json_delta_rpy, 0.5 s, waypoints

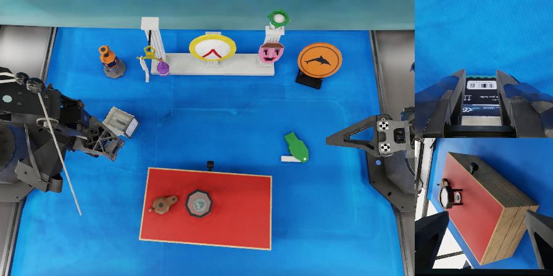R 6 -222 205, 7 85 -53, 27 -52 -81, 68. L 24 242 74, 0 1 -100, 41 91 1, 26. Camera -137 -2 687, 28 1 -96, 2 -100 -1

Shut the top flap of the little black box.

{"right": {"position": {"x": -0.1, "y": 0.0, "z": 0.0}, "rotation": {"roll": 0.0, "pitch": 0.0, "yaw": 0.1}, "grip": 0.97}, "left": {"position": {"x": 25.8, "y": -15.5, "z": 28.9}, "rotation": {"roll": -1.0, "pitch": 0.0, "yaw": 0.0}, "grip": 0.36}}
